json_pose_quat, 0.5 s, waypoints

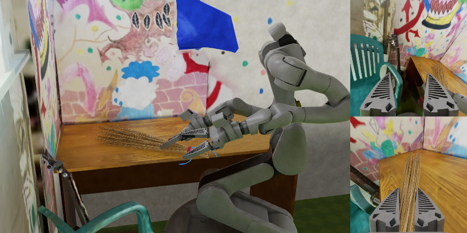R 487 -8 29, 83 -2 -55, -11 -99 -13, 57. L 357 267 155, 93 2 -36, 14 -94 31, 118. Camera 195 1716 815, 13 -93 -34, -99 -14 0
{"right": {"position": [0.487, -0.008, 0.029], "rotation": [0.030, -0.878, 0.078, -0.471], "gripper": 0.057}, "left": {"position": [0.357, 0.267, 0.155], "rotation": [0.088, 0.812, 0.146, 0.558], "gripper": 0.118}}

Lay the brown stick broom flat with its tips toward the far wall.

{"right": {"position": [0.489, -0.021, 0.066], "rotation": [0.046, -0.866, 0.040, -0.497], "gripper": 0.014}}
